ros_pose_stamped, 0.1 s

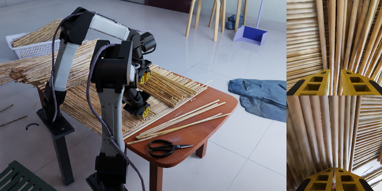R 303 7 28, 51 3 -86, 86 9 51, 0. L 439 192 54, 26 -2 -97, 97 5 26, 14. Camera -242 -688 671, 52 67 -53, 79 -61 0
right_pose: {position: {x: 0.3028, y: 0.0075, z: 0.0284}, orientation: {x: 0.647, y: 0.716, z: 0.188, w: 0.183}}
right_gripper: {position: 0.0000}
left_pose: {position: {x: 0.4390, y: 0.1921, z: 0.0542}, orientation: {x: 0.684, y: 0.718, z: 0.084, w: 0.100}}
left_gripper: {position: 0.0138}

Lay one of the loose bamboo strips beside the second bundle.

right_pose: {position: {x: 0.2936, y: 0.0095, z: 0.0177}, orientation: {x: 0.645, y: 0.725, z: 0.176, w: 0.165}}
left_pose: {position: {x: 0.4387, y: 0.1885, z: 0.0470}, orientation: {x: 0.690, y: 0.710, z: 0.096, w: 0.099}}
left_gripper: {position: 0.0127}
